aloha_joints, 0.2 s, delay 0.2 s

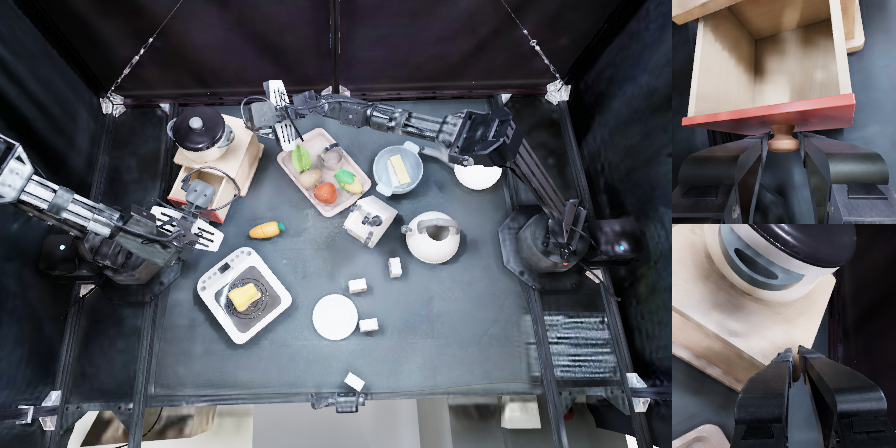R joints -28 45 -32 41 22 -82, 280 206 123, 16 85 -51, 86 14 49, 3. L joints -18 -19 66 38 68 -105, 82 333 59, 63 9 -77, -31 -88 -36, 21. Camera -275 18 974, 34 -1 -94, -3 -100 0
[-0.318, -0.334, 1.144, 0.655, 1.192, -1.829, 0.33, -0.480, 0.788, -0.562, 0.713, 0.388, -1.425, 0.05]

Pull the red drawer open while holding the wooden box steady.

[-0.416, -0.336, 1.147, 0.615, 1.234, -1.885, 0.00, -0.478, 0.793, -0.547, 0.682, 0.399, -1.395, 0.06]
